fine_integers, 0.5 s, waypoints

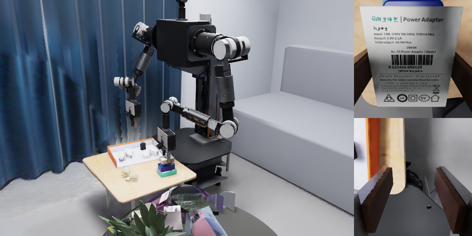R 347 -148 132, -1 0 -100, 0 -100 0, 33. L 380 308 95, 0 0 -100, -12 -99 0, 53. Base. Camera 1197 1642 898, -52 -78 -34, -83 55 0
34721,-14758,13198,-31401,-37,120,3346,37981,30751,9452,31327,-1941,-30,5334,0,0,0

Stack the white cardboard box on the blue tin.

34721,-14753,13198,-31391,-28,121,3414,37990,30658,8093,31315,-1894,-66,6740,0,0,-7
